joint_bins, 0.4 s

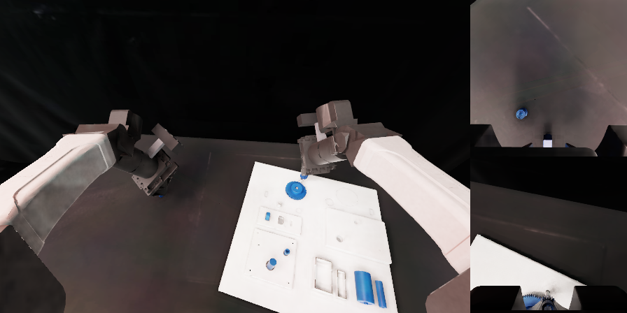R joints 11 134 120 -45 0 0, 532 -153 63, 50 9 -86, 18 -98 0, 12. L joints 5 127 107 -53 19 47, 473 268 43, 30 -31 -90, -70 -72 1, 40. Camera 192 55 550, 63 0 -78, 4 -100 2

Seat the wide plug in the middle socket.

128 130 127 129 129 129 0 128 129 119 138 126 124 137
